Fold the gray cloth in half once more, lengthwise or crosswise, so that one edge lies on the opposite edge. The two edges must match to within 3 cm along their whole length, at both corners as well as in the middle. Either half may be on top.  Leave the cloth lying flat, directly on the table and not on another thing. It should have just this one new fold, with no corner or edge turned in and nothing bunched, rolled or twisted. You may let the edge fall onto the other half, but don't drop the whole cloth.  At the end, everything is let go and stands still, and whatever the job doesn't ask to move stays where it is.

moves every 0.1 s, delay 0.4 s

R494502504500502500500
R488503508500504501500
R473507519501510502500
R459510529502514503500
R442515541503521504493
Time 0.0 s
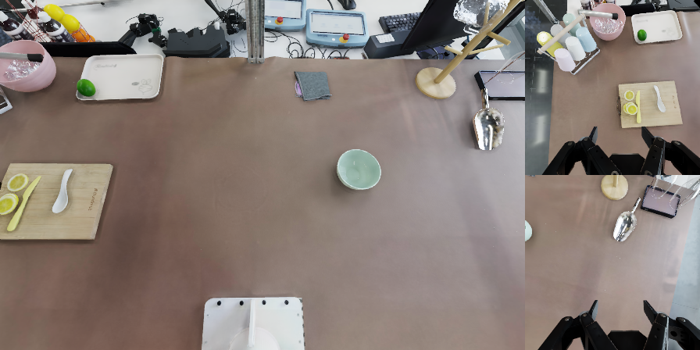C569 R705609286506600506596492526087 L288603289499599514600502493087

R428520550503526505493
R417523557503530506490
R411525561503532506490
R407526563503533507492
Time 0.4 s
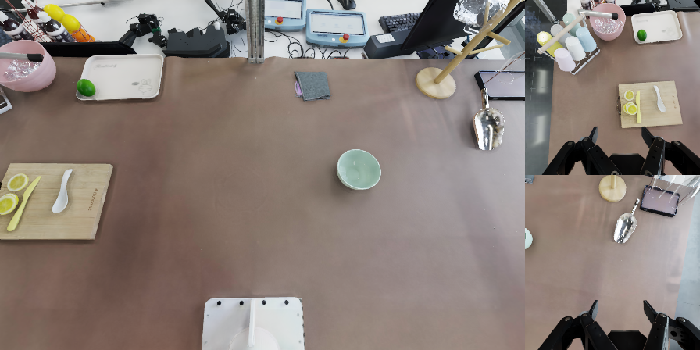C569 R700610289505600507598493519087 L288603289499599514600502493087

R405526564504534507493
R404526564504534507492
R404526564504535507493
R404526565504535507491
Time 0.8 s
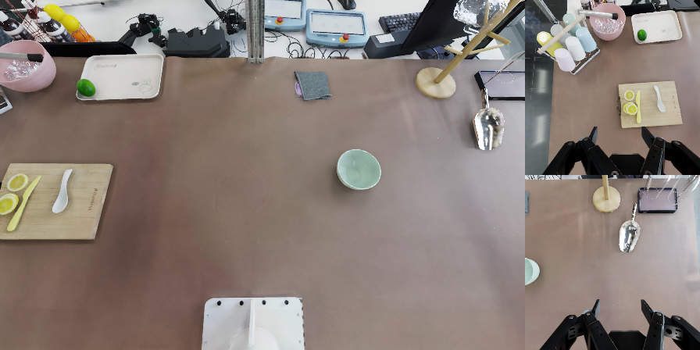C569 R682615302503600508600497496079 L288603289499599514600502493087

R404526565504535507493
R404526565504535507492
R403526565504534507493
R403526565503534507493
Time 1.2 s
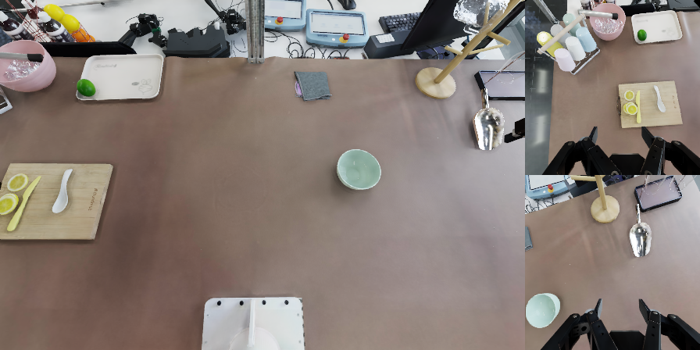C569 R660621318500599511595504468072 L288603289499599514600502493087

R403526565503534507493
R403526565503534507492
R403526565504535507493
R403526565504535507492
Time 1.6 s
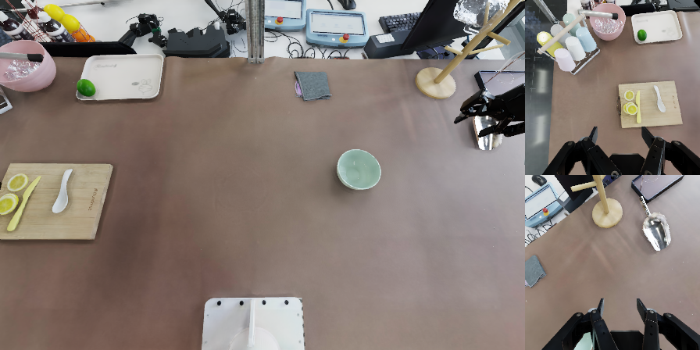C569 R637627334498599515581510442065 L288603289499599514600502493087

R403526565504535507492
R404526565504534507492
R404525565504534507493
R404525564504534506492
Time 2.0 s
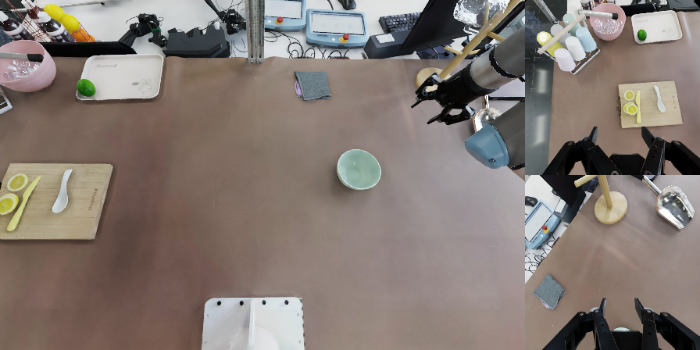C569 R614634349497598518561516422058 L288603289499599514600502493087

R404525564504534506493
R410527560503529506494
R415530556503525505495
R425532549502517504500
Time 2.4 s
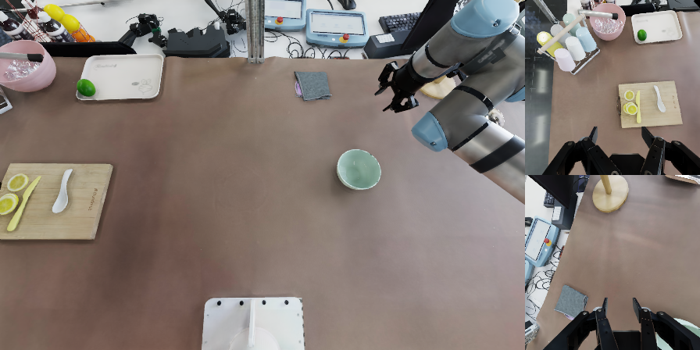C569 R592640365498598522535521409051 L288603289499599514600502493087

R433534544501511502500
R444532536501506501500
R453530530500503501500
R464523522
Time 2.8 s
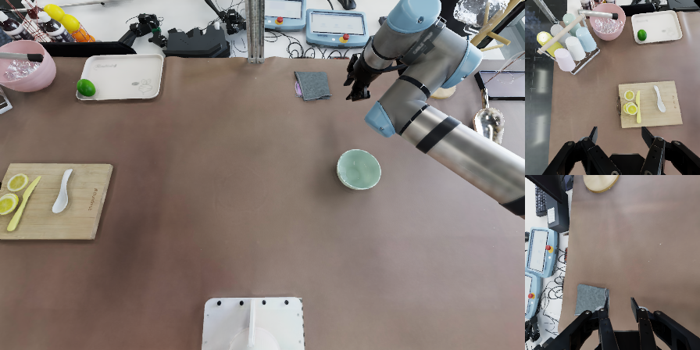C569 R571647380499597525510525404045 L288603289499599514600502493087

R473518516
R482511510
R488507506
R493504503
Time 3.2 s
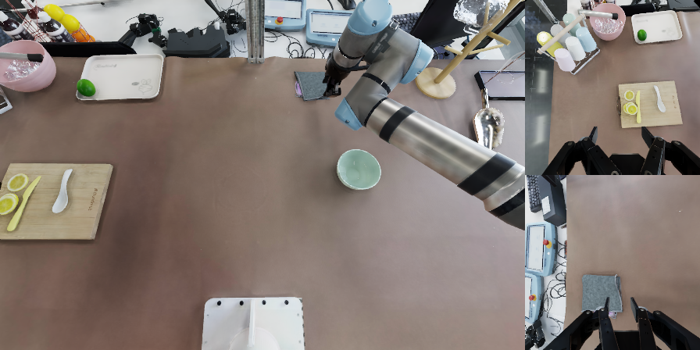C569 R557655390500597526502526403044 L288603289499599514600502493087

R495502502
R497501501
R497500500
R498500500
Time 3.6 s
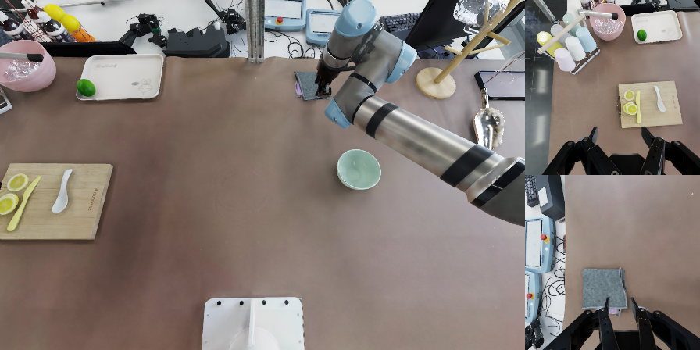C569 R552658393499597525502526403044 L288603289499599514600502493087

R498500500
R498500500
R498500500
R498500500
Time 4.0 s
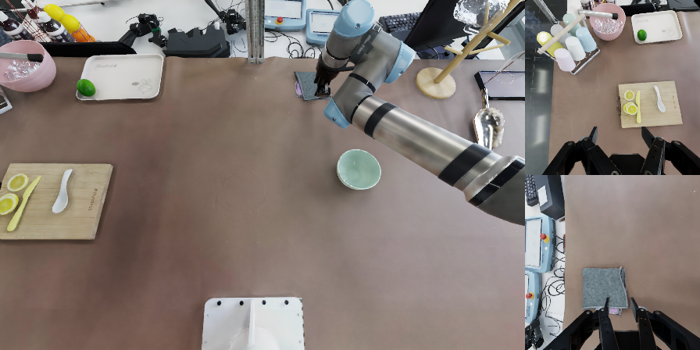C569 R552658393499597526502526403044 L288603289499599514600502493087

R498500500
R498499500
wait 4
R500507499500500500495
R500513498500500500495
R501523497500500500487
R503532496500500500487
R503532496500500500489
R503530497500500500491
R502524498
R502519499
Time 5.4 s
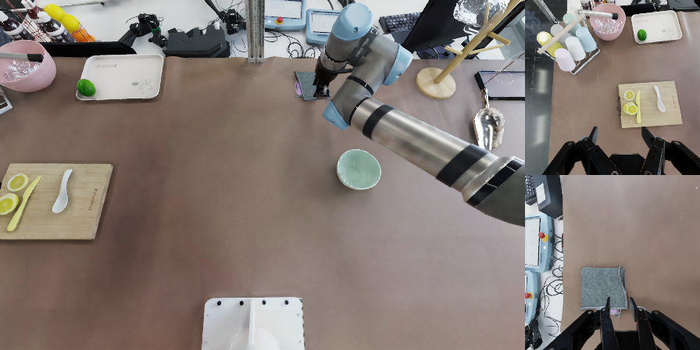C569 R551661393499597526502526403039 L288603289499599514600502493087

R501512499500500500470
R501508499500500500470
R501504499500500500470
R501503500
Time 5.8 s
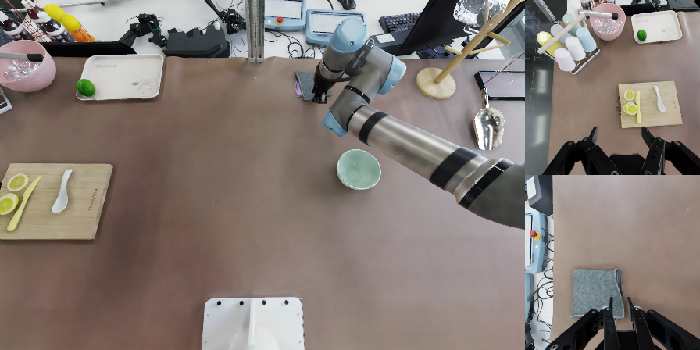C569 R552668392499597526502526403029 L288603289499599514600502493087

R501502499500500500482
R501502500500500500490
R501501500500500500490
R501501500500500500490
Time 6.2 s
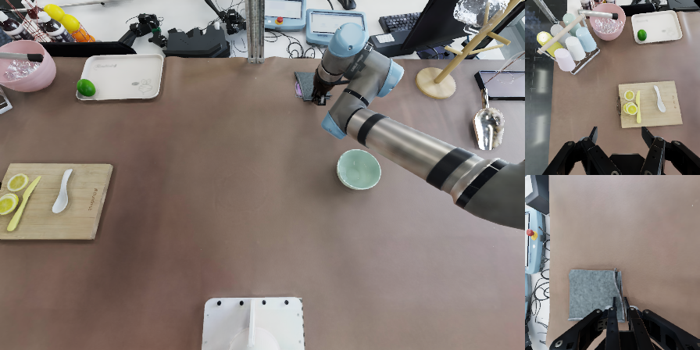C569 R552670392499597526502526403014 L288603289499599514600502493087

hold
hold
hold
hold
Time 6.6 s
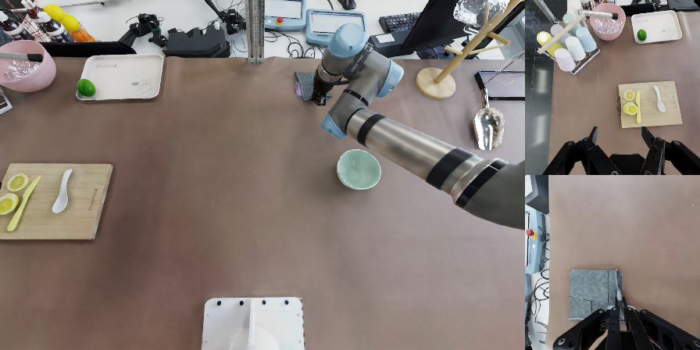C569 R552670392499597526502526403010 L288603289499599514600502493087

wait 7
R501494496501500500490
R501487493503500500490
R501470485506500500490
R501455478509500500490
R501441466508500500490
R501431455507500500490
R502427448504500500490
R502427443
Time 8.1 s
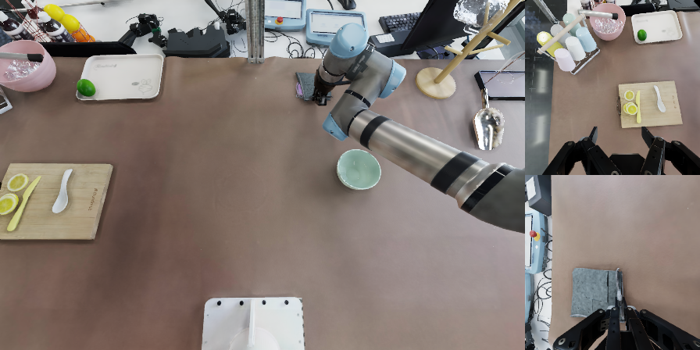C569 R552667390499596528502528404010 L288603289499599514600502493087

R502432445
R502439448
R502454450
R502467451
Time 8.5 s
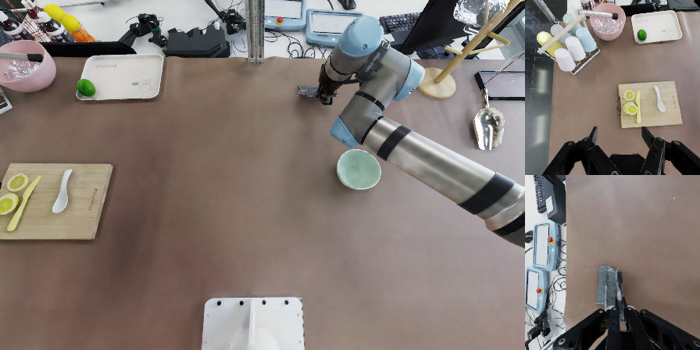C569 R552653381499594533502533406010 L288603289499599514600502493087

R502481454
R501491457
R501500473
R500506488
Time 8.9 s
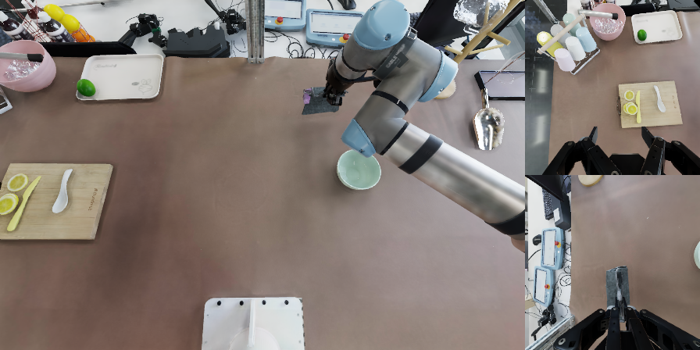C569 R553638369499594534502534406009 L288603289499599514600502493087

R500512512
R499516531
R499520546
R498520557
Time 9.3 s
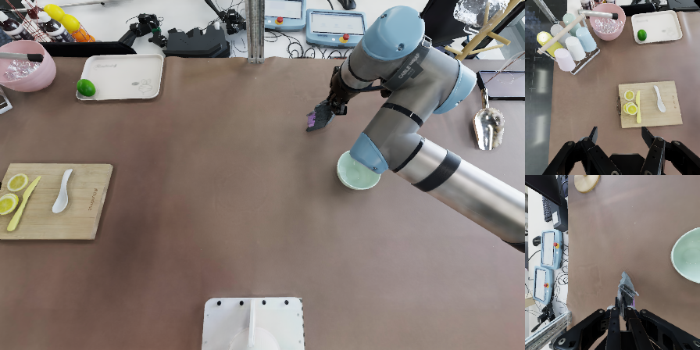C569 R553635359499594534502534406009 L288603289499599514600502493087

R498521562
R498522564
R498522565
R498522566
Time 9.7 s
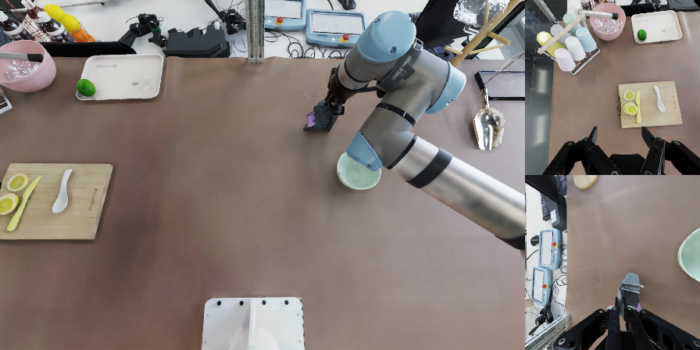C569 R553639364499594534502534406009 L288603289499599514600502493087

R498524563
R499525559
R499527552
R499528545
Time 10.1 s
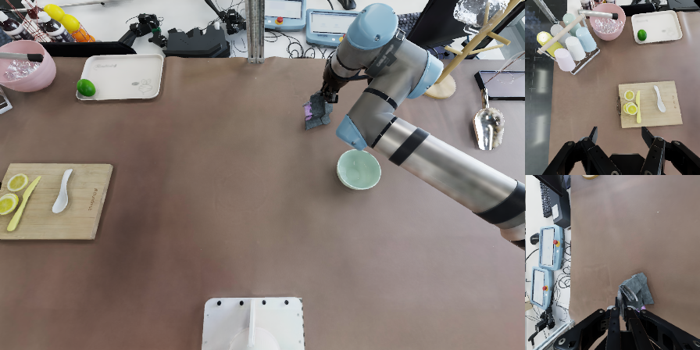C569 R552646379499594533502533406009 L288603289499599514600502493087

R499523535
R499518527
R500511518
R500505512
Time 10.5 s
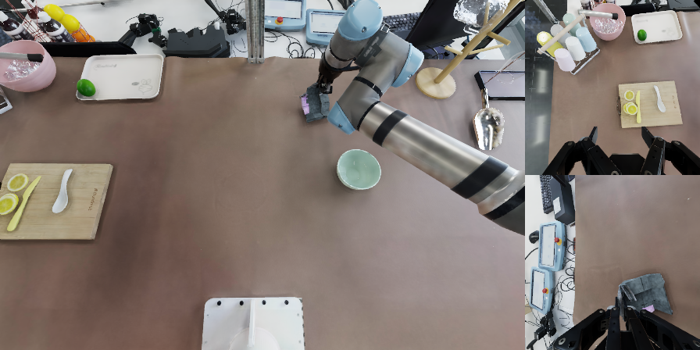C569 R552653392499594533502533406009 L288603289499599514600502493087

R500501508
R500498505
R499497504
R499497503
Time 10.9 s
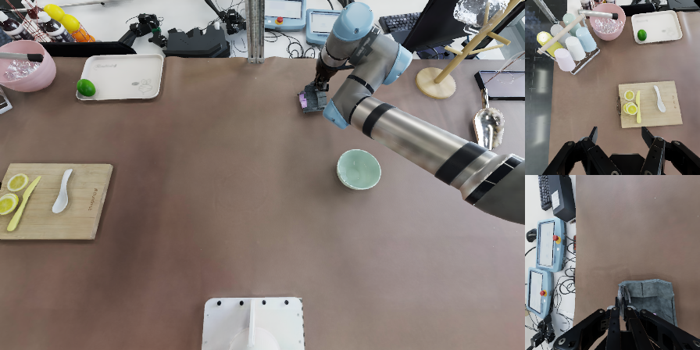C569 R552658399499594533502533406009 L288603289499599514600502493087

R499497503
R499497503
R499496502
R499496502
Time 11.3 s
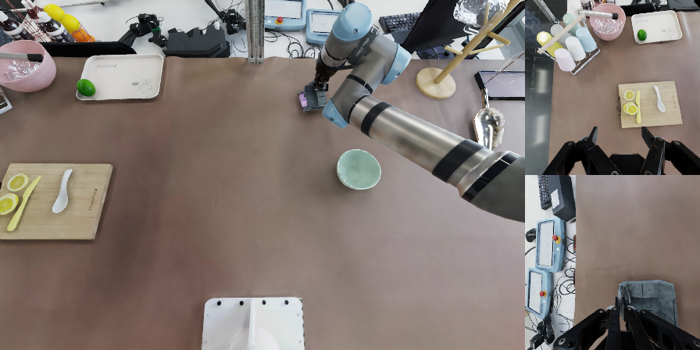C569 R552659400500594533502533406009 L288603289499599514600502493087

R499496502
R499496502
R500497502
R500497502
R500497502
R500497502
R500497502
R500498502
R500498501
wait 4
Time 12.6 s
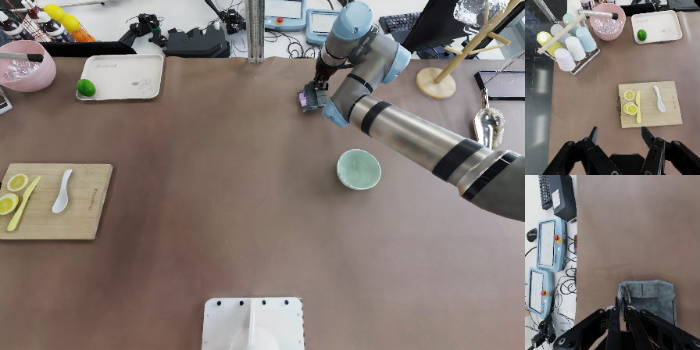C569 R552658400499594534502534406009 L288603289499599514600502493087

hold
hold
hold
hold
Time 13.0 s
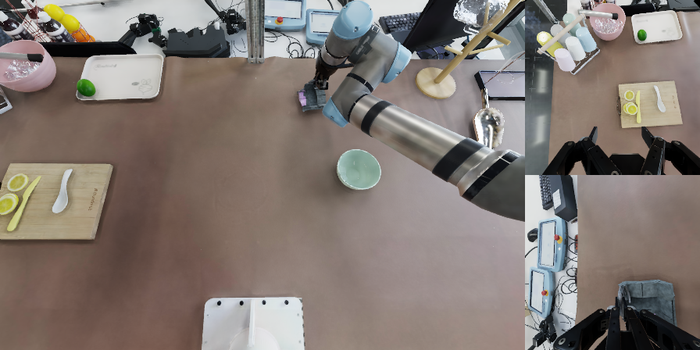C569 R552658401499594534502534406009 L288603289499599514600502493087

hold
R501495496
R501489492
R501476483
R501464476
R501454468
R502447462
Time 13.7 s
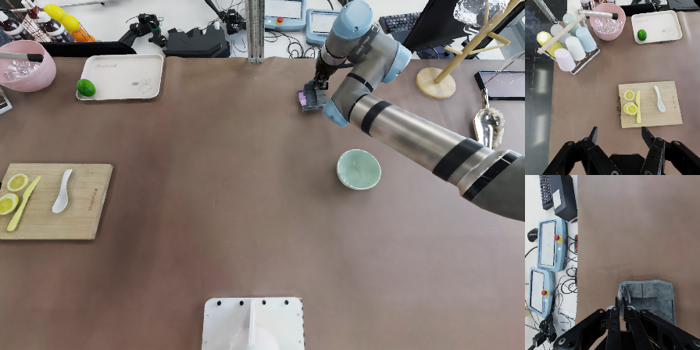C569 R552658400499594534502534406009 L288603289499599514600502493087

R502448454
R502450448
R502454443
R502458440
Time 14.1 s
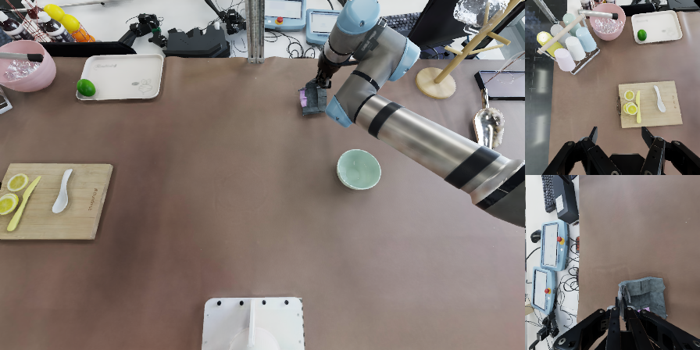C569 R552650395499594534502534406009 L288603289499599514600502493087

R501469438
R501478439
R501488439
R500495440
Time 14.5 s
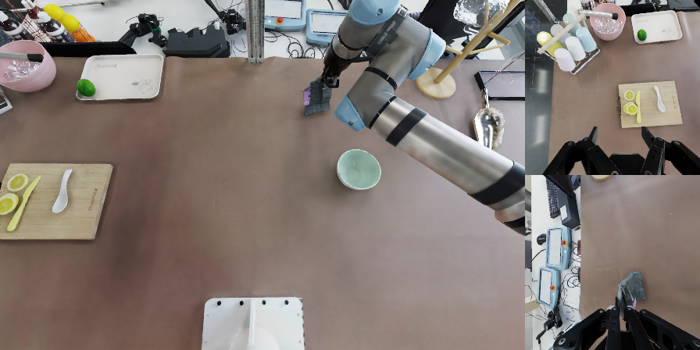C569 R553638384499594534502534406009 L288603289499599514600502493087

R500499444
R500501449
R500501459
R500501467
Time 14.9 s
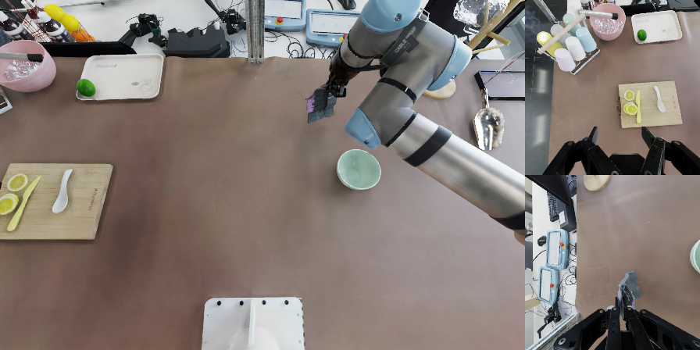C569 R553632370499594534502534406009 L288603289499599514600502493087

R499501478
R499501486
R499501492
R499501496
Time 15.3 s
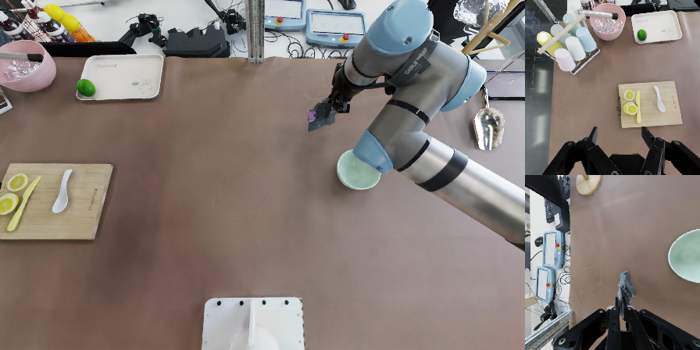C569 R553632358499594534502534406009 L288603289499599514600502493087

R498501497
R498501498
hold
hold
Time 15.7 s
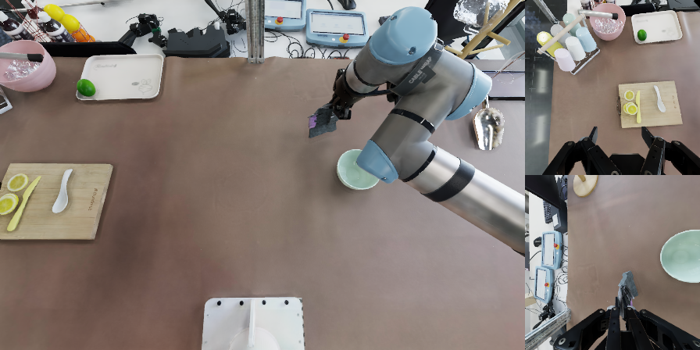C569 R553632354499594534502534406009 L288603289499599514600502493087

hold
hold
hold
hold
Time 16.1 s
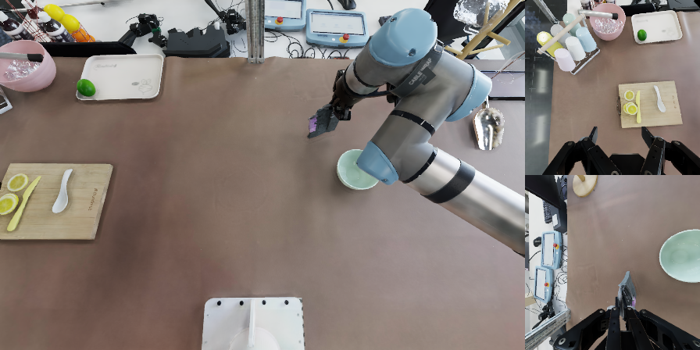C569 R553632353499594534502534406009 L288603289499599514600502493087

hold
hold
hold
hold
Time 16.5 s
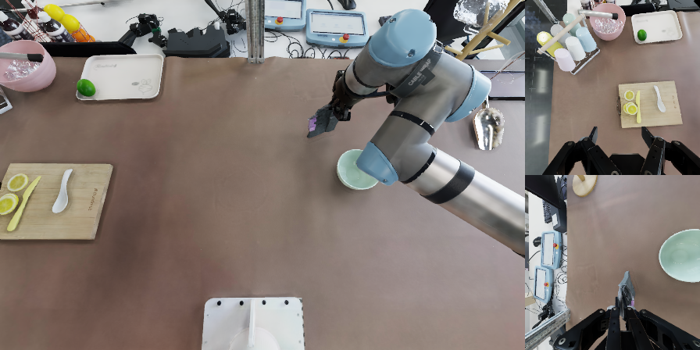C569 R553632353499594534502534406009 L288603289499599514600502493087

hold
hold
hold
hold
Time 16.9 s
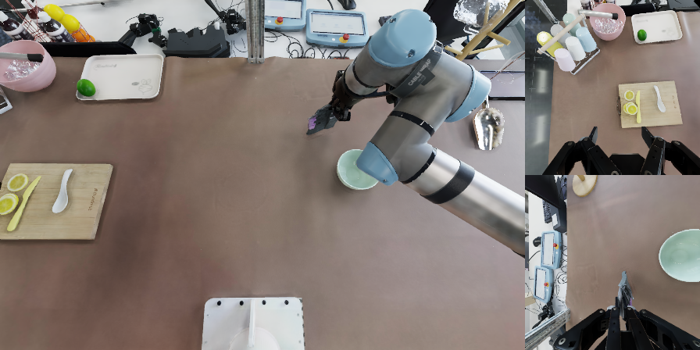C569 R553632353499594534502534406009 L288603289499599514600502493087

hold
hold
hold
hold
